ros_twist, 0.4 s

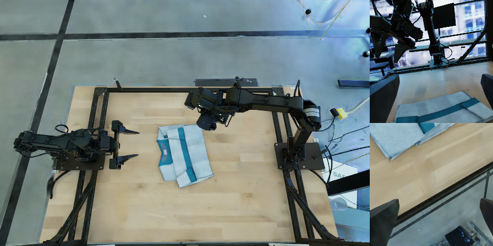R 152 -36 206, 41 36 -84, 23 85 48, 80. L -9 220 212, 0 -100 8, -98 -2 -17, 80. Camera -298 38 1049, 41 -1 -91, -1 -100 1

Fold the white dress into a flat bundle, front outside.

right_twist: {linear: {x: -0.058, y: 0.103, z: -0.144}, angular: {x: -0.57, y: 0.11, z: 0.61}}
right_gripper: {position: 0.080}
left_twist: {linear: {x: 0.000, y: 0.000, z: 0.000}, angular: {x: 0.00, y: 0.00, z: 0.00}}
left_gripper: {position: 0.080}
